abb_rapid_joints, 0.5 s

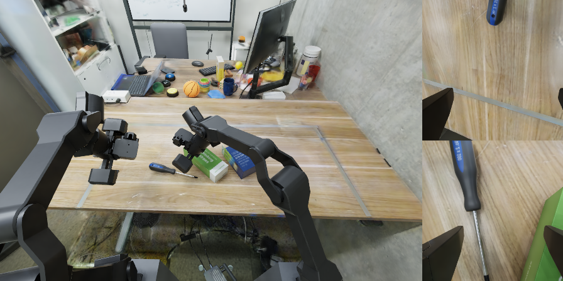R joints 39 131 112 -44 -16 -23, 398 131 84, 17 49 -86, 91 -40 -5, 66. L joints 12 77 74 -60 0 103, 307 319 200, 42 9 -90, -91 3 -42, 86. Camera -46 24 646, 69 1 -72, 2 -100 0
T_ROB_R: MoveAbsJ [38.8,130.9,111.8,-44.0,-16.2,-22.6], vmax, fine, tool0;
T_ROB_R: g_MoveTo 65.9;
T_ROB_L: MoveAbsJ [12.5,77.4,73.5,-60.5,0.2,103.0], vmax, fine, tool0;
T_ROB_L: g_MoveTo 85.9;

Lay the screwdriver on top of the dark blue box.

T_ROB_R: MoveAbsJ [43.2,137.1,113.5,-33.2,-20.4,-26.8], vmax, fine, tool0;
T_ROB_R: g_MoveTo 61.4;
T_ROB_L: g_MoveTo 85.6;
